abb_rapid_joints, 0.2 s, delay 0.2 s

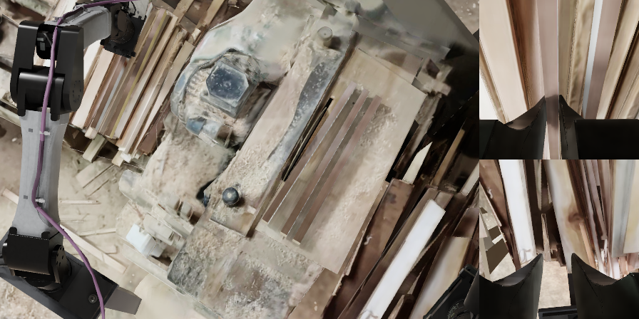R joints 12 70 65 -56 9 16, 266 -274 513, 51 -6 -86, -12 -99 0, 29. L joints 23 154 105 -21 1 13, 478 512 190, 34 11 -93, 17 -98 -6, 11. Camera 73 -29 1392, 25 15 -96, 52 -86 0
T_ROB_R: MoveAbsJ [11.8,69.7,64.7,-55.6,9.4,15.7], vmax, fine, tool0;
T_ROB_R: g_MoveTo 29.3;
T_ROB_L: MoveAbsJ [22.6,153.6,105.4,-20.8,1.4,13.0], vmax, fine, tool0;
T_ROB_L: g_MoveTo 11.5;

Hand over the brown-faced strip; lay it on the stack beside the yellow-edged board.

T_ROB_R: MoveAbsJ [11.8,69.5,64.6,-55.6,9.1,15.8], vmax, fine, tool0;
T_ROB_R: g_MoveTo 30.0;
T_ROB_L: MoveAbsJ [22.7,151.1,105.2,-20.9,1.5,13.1], vmax, fine, tool0;
T_ROB_L: g_MoveTo 30.6;
